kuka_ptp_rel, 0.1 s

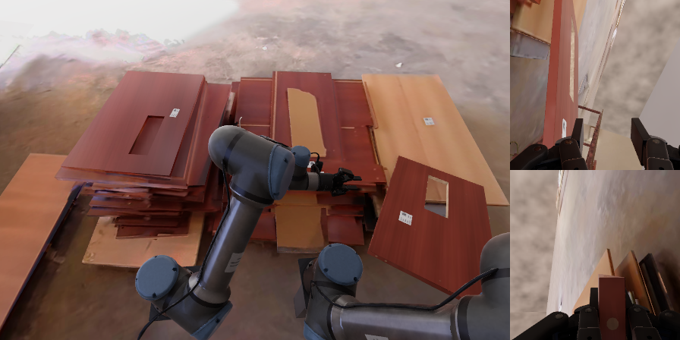R joints -202 -120 -121 -145 -142 -122, -114 -742 262, 53 -80 -28, -29 13 -95, 19. L joints -126 -139 -89 -145 -36 84, 363 -452 253, -3 -99 -13, 28 -13 95, 45. Camera -198 -14 1201, 57 -2 -82, -6 -100 -2

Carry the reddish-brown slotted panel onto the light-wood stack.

R: PTP_REL {A1 0.28, A2 0.08, A3 -0.16, A4 0.24, A5 0.26, A6 0.19}
R: GRIP(0.0)
L: PTP_REL {A1 0.25, A2 0.68, A3 -0.40, A4 -0.37, A5 0.24, A6 0.11}
L: GRIP(44.3)
